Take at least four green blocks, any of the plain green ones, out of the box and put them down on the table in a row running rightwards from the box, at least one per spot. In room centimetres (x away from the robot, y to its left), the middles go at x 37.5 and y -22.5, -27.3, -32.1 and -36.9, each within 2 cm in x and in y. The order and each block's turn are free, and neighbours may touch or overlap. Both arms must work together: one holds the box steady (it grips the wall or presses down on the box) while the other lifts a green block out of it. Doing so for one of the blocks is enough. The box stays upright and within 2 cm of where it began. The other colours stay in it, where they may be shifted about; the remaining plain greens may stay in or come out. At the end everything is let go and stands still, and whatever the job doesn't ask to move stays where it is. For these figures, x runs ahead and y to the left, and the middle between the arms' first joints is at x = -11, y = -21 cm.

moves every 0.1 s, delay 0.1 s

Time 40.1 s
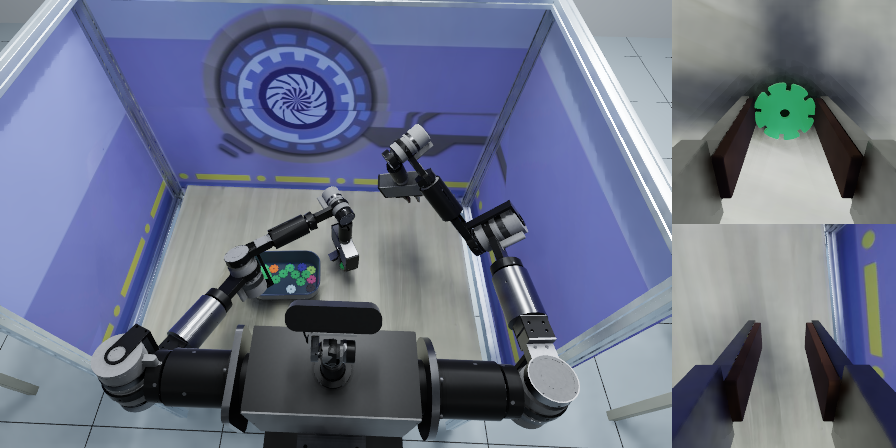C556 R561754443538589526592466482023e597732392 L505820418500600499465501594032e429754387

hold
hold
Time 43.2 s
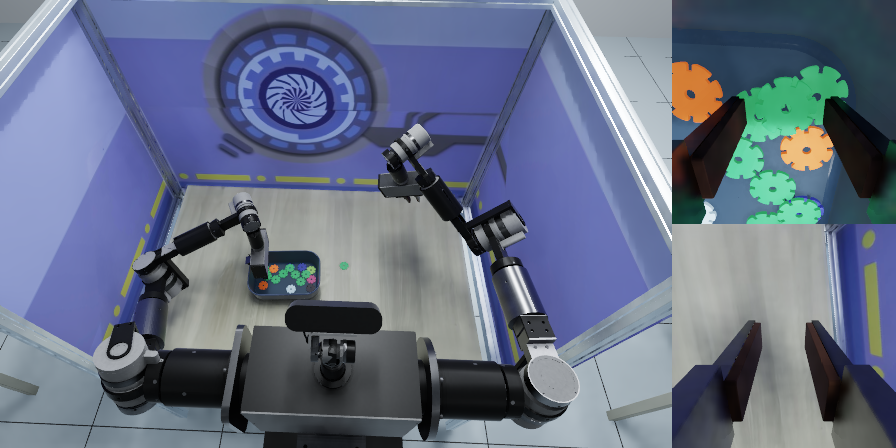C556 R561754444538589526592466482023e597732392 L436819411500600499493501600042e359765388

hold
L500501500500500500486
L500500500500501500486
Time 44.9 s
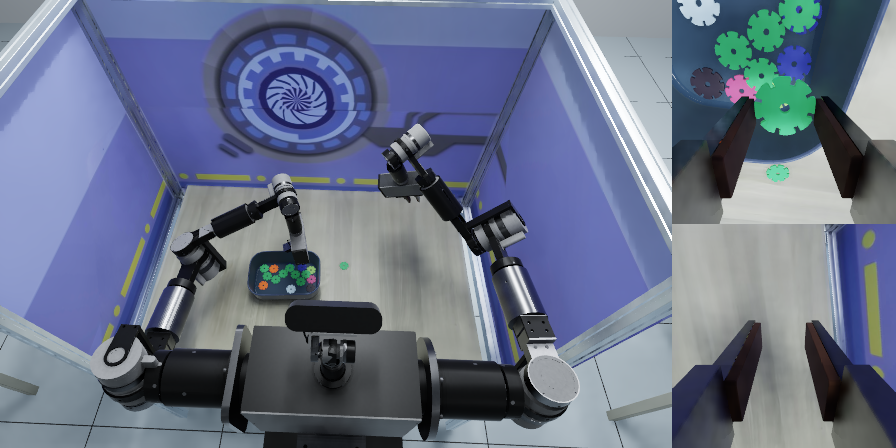C556 R561754444538589526592466482023e597732392 L474800415507600502482499598032e392752397

L562501507501495497500
L563504507500495497500
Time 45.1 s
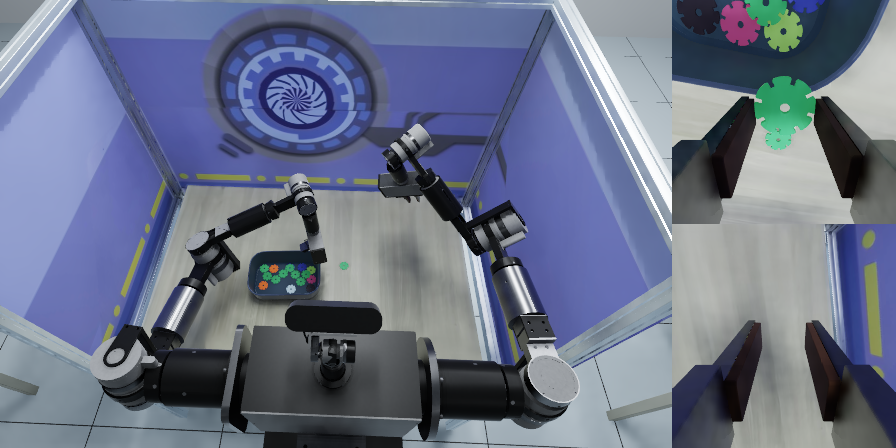C556 R561754444538589526592466482023e597732392 L488800416509600503478499598032e404750396

L558519505500495497500
L551532504501496497500
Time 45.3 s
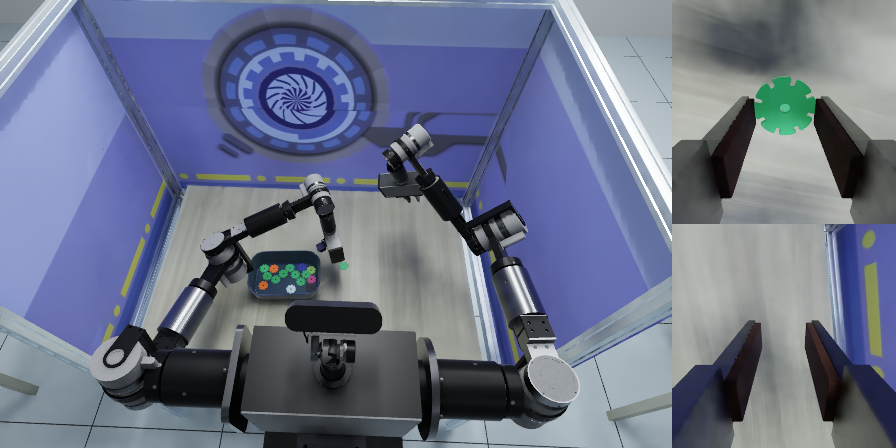C556 R561754444538589526592466482023e597732392 L501802417511599503474500597032e415749394

L538535502500498498500
L525534501500499499500
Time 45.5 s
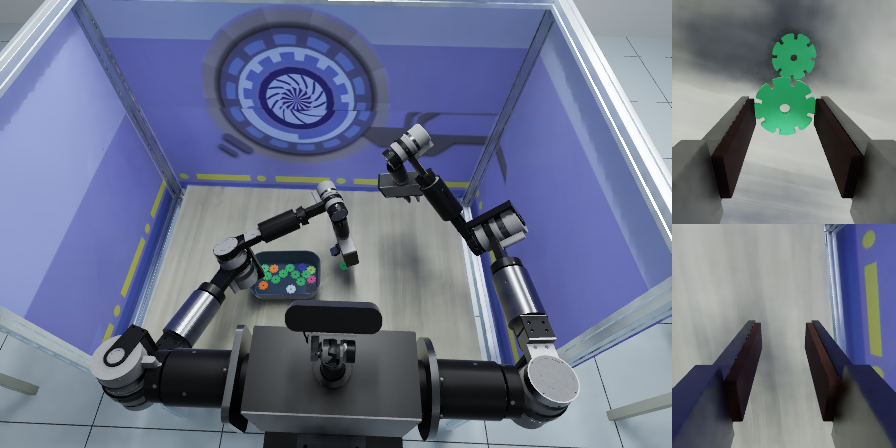C556 R561754444538589526592466482023e597732392 L511810418514599504471500596032e423751390

L515524501e513501494
L509515500e508496498
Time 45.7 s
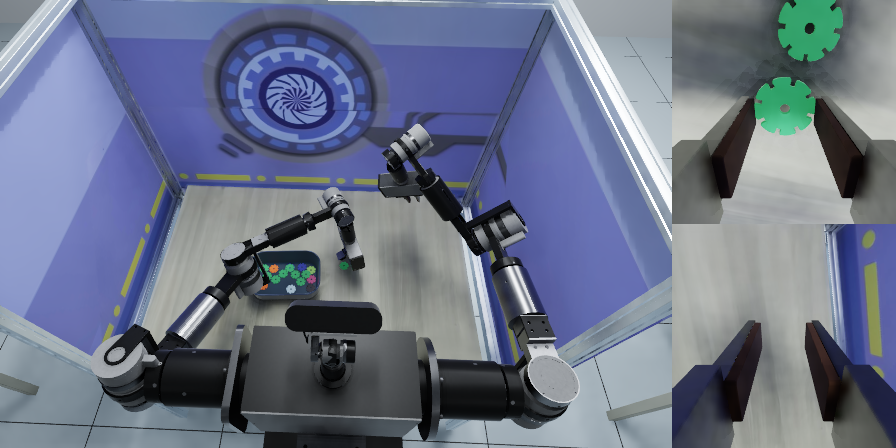C556 R561754444538589526592466482023e597732392 L516816418514599504471500596032e427753388

L503506501
hold
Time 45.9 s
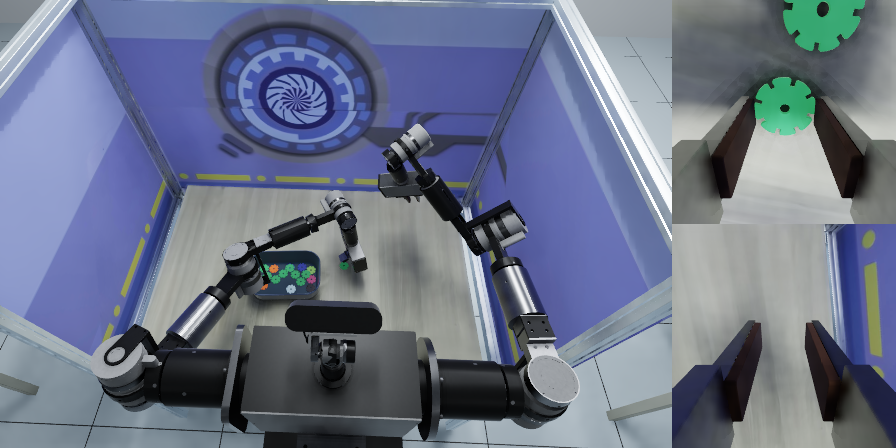C556 R561754444538589526592466482023e597732392 L518819418514599504471500596032e428752388

hold
hold
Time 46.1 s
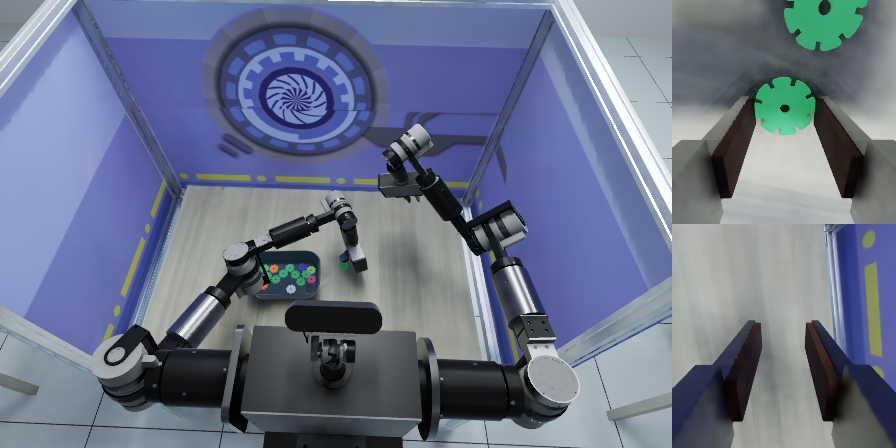C556 R561754444538589526592466482023e597732392 L518819418514599504471500596032e428752388

L500500500500500500514
L500500500500500500510
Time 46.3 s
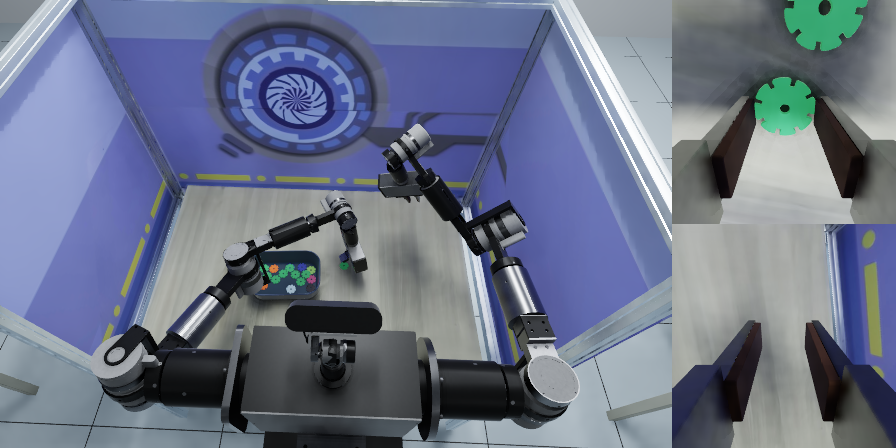C556 R561754444538589526592466482023e597732392 L518819418514599504471500596036e428752388

L495491499
L490482498
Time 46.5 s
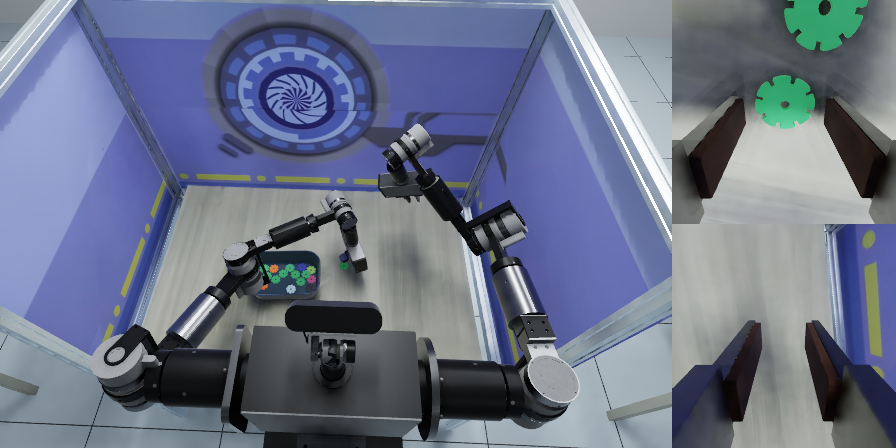C556 R561754444538589526592466482023e597732392 L517818418514599504471500596042e428752388

L478466496500502502500
L467452493499503503500e472469517
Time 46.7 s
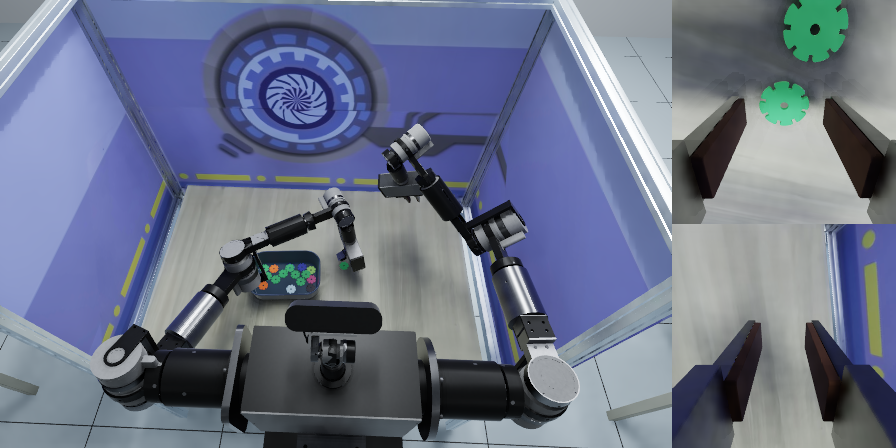C556 R561754444538589526592466482023e597732392 L514813417513599504471500596042e424749390

L454461492499504504500e461475517
L442473491500506506500
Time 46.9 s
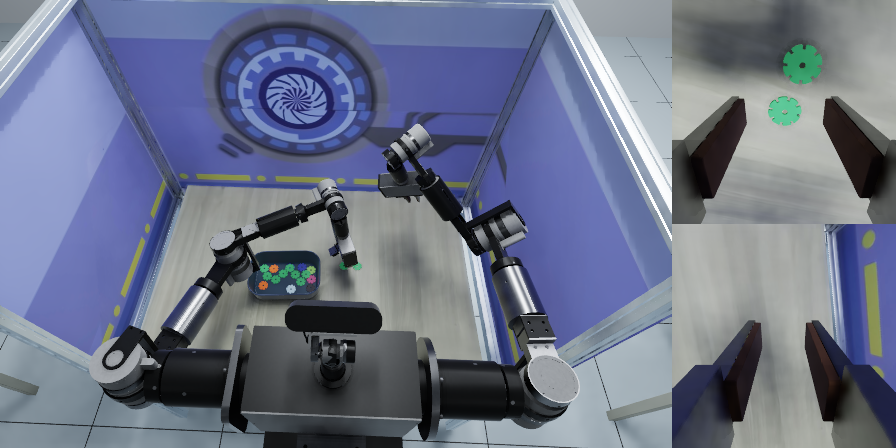C556 R561754444538589526592466482023e597732392 L505803415510599502474500597042e418744394

L437487488499506505500
L435498488499506505500
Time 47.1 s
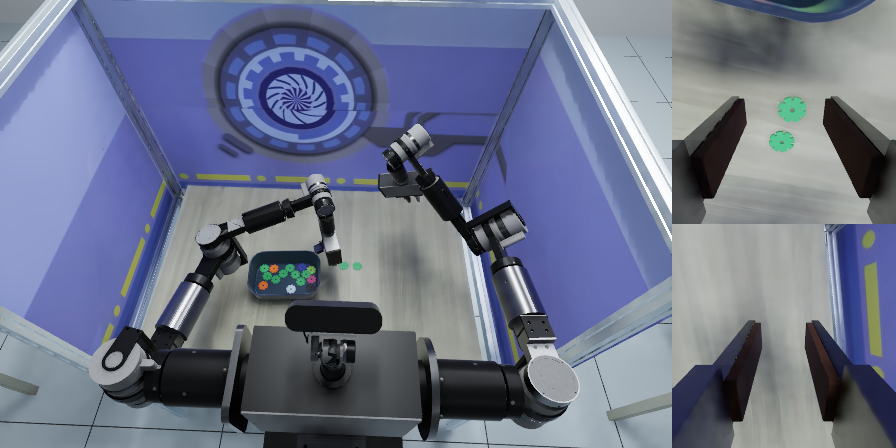C556 R561754444538589526592466482023e597732392 L492798413506600502479499598042e408742397

L448521490499505504500
L460540493498504503500
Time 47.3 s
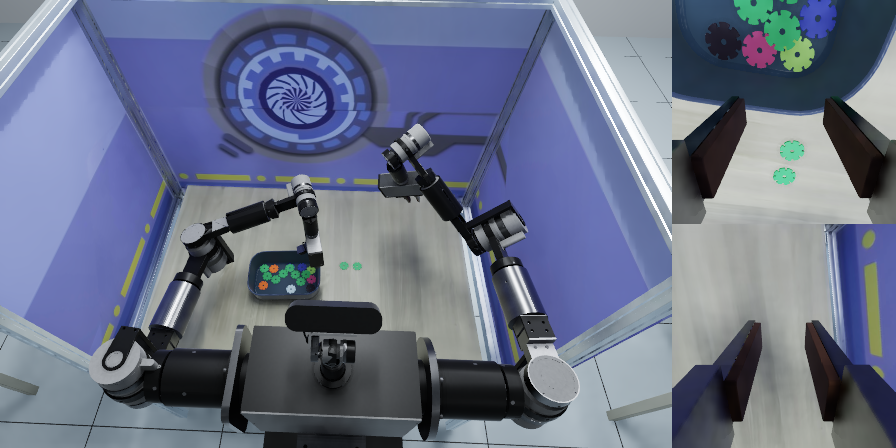C556 R561754444538589526592466482023e597732392 L479800411503600501484499599042e397745398

L479538495498502503500
L495531499
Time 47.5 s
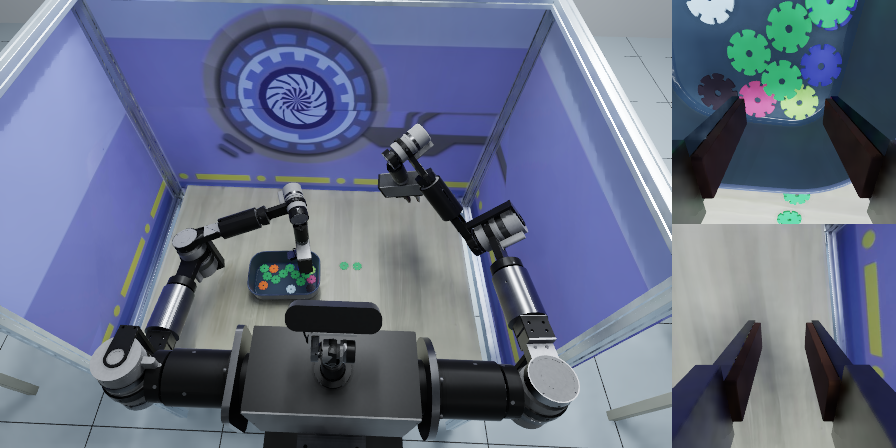C556 R561754444538589526592466482023e597732392 L472808410500600500486500599042e391750397

L499516499
L499504499
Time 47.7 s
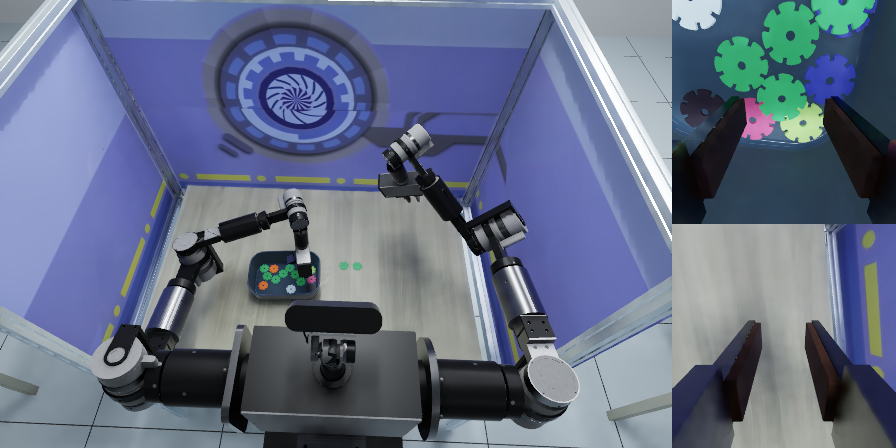C556 R561754444538589526592466482023e597732392 L471814410499600500486500599042e390753397

hold
hold
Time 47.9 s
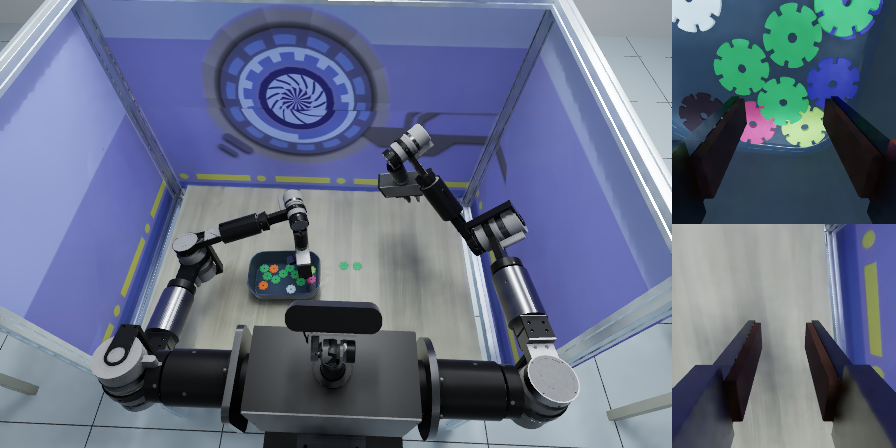C556 R561754444538589526592466482023e597732392 L471814409499600499486500599042e390753397

L500507500500502500500
L501515499500504500500
L500512499
